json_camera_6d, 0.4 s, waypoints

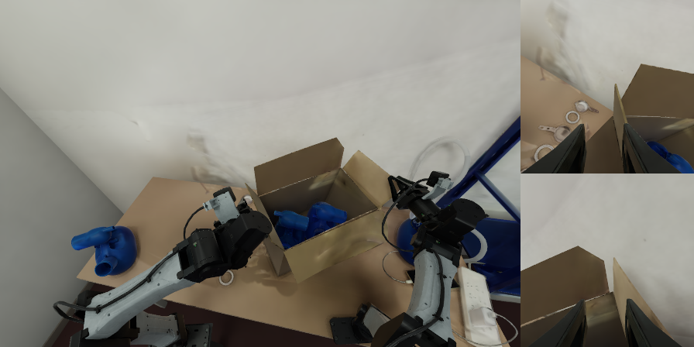R 431 20 620, -26 -72 64, 92 2 40, 34. L -63 90 572, -5 -46 89, 88 -43 -17, 32. Camera 880, -3 -69 -72
{"right": {"position": [0.431, 0.020, 0.620], "rotation": [0.299, -0.690, -0.660, 0.918, 0.019, 0.396], "gripper": 0.034}, "left": {"position": [-0.063, 0.090, 0.572], "rotation": [-0.464, -0.775, -0.429, 0.884, -0.434, -0.173], "gripper": 0.032}}

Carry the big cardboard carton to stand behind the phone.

{"right": {"position": [0.453, -0.002, 0.627], "rotation": [0.304, -0.722, -0.622, 0.878, -0.042, 0.478], "gripper": 0.034}, "left": {"position": [-0.022, 0.114, 0.547], "rotation": [-0.454, -0.814, -0.363, 0.891, -0.415, -0.183], "gripper": 0.033}}
